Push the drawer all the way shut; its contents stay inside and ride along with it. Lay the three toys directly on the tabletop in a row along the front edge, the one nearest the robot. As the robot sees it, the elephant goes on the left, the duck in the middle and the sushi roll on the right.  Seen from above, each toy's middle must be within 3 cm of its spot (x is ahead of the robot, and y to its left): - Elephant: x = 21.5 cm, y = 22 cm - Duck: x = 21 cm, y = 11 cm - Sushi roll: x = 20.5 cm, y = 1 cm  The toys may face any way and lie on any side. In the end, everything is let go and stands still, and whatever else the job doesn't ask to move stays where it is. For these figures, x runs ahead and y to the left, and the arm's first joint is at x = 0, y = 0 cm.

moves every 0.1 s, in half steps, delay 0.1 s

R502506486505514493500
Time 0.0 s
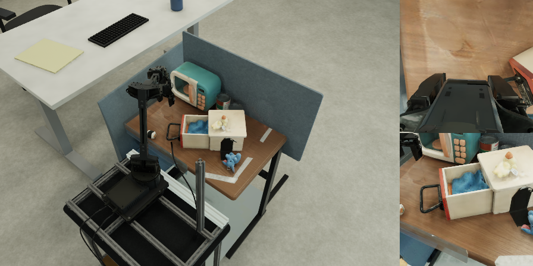C547 R459737510499600492417504555051

R501506478512526486500
R503504473514530482500
R501500474514528482500
R497504474514526484500
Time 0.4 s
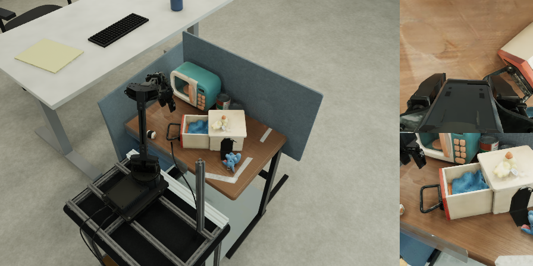C547 R461740503509599494431511571051

R499502474516528484500
R497502474516528484500
R497504474514528484500
R497506474514526484500
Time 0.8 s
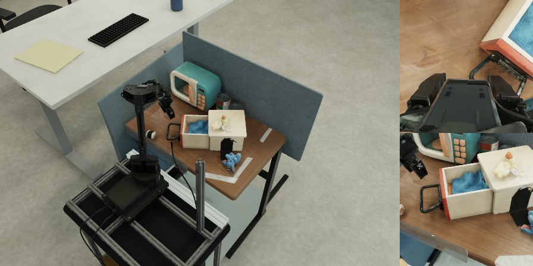C547 R463743496523597498451514586051

R499504476516526484500
R499504476516528484500
R499504474514528484500
R498506472512526484500
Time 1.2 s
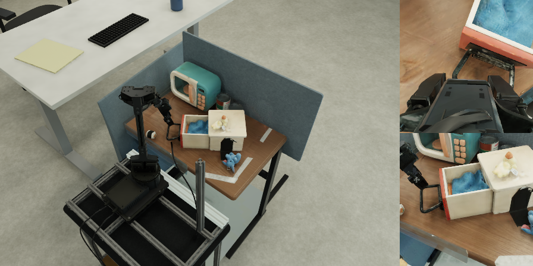C547 R464745490536593499473511596051

R503506473512528484500
R509504475512528482500
R513504476512528482500
R526500486508522487500
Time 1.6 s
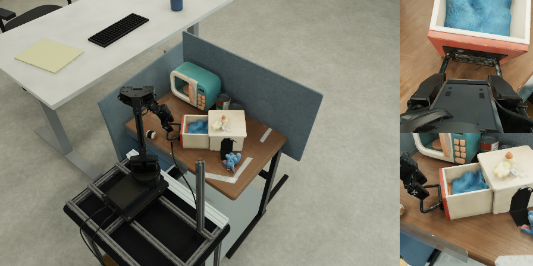C547 R467747484548588499496504600051

R538500495507516491500
R546498500505510495500
R556500497502506500500
R564500496
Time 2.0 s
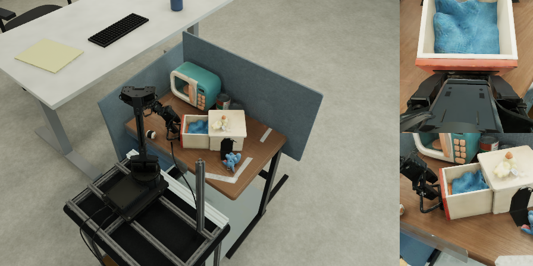C547 R474746483554584497505500600051

R570500499
R576500498
R576500498
R572502497
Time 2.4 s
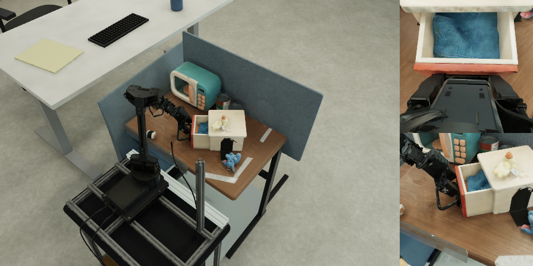C547 R487746482554584497504500600051

R560502498
R550502498
R530502498
R526502501
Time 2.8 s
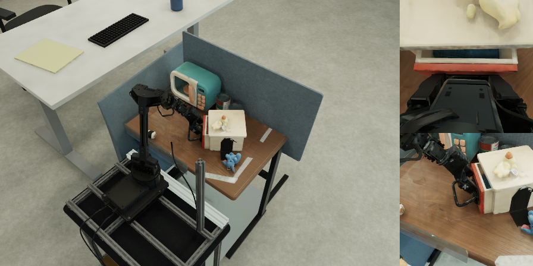C547 R497746481553584497505501600051

R526502501
R528502500
R524502501
R522502501
